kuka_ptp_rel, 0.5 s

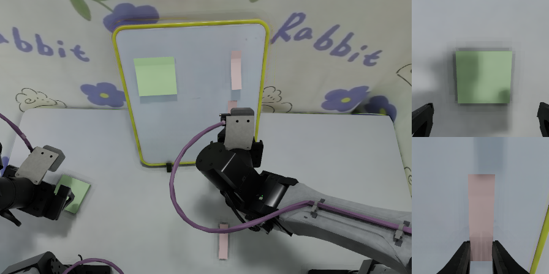R joints 57 95 47 7 47 33, 317 -46 142, 89 3 -45, 4 -100 0, 18. L joints 21 62 34 -51 10 40, 184 352 85, 24 -9 -97, -32 -95 0, 89. Camera 53 7 728, 38 1 -92, 2 -100 0

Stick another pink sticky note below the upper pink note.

R: PTP_REL {A1 -0.22, A2 0.31, A3 -2.01, A4 4.83, A5 0.04, A6 -1.51}
R: GRIP(0.0)
L: GRIP(89.6)
